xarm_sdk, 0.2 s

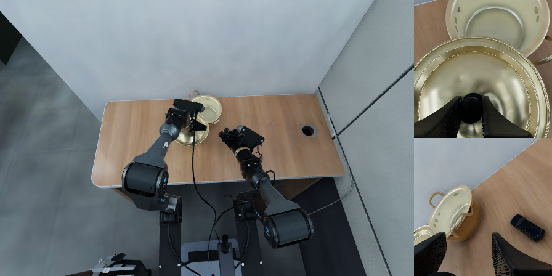R 268 -103 131, 87 16 -47, -19 -77 -61, 48. L 315 71 122, 39 -10 -91, -26 -97 -1, 23. Camera -171 11 931, 47 -1 -88, -4 -100 -1
right.set_servo_cartesian([268.3, -103.2, 130.9, -127.8, -39.6, -53.3])
right.set_gripper_position(450)
left.set_servo_cartesian([314.8, 70.7, 121.8, -179.4, -23.8, -15.3])
left.set_gripper_position(210)

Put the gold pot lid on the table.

right.set_servo_cartesian([287.4, -83.8, 119.4, -117.4, -26.5, -62.0])
right.set_gripper_position(347)
left.set_servo_cartesian([263.2, 92.8, 90.7, -179.6, -24.9, -13.7])
left.set_gripper_position(0)
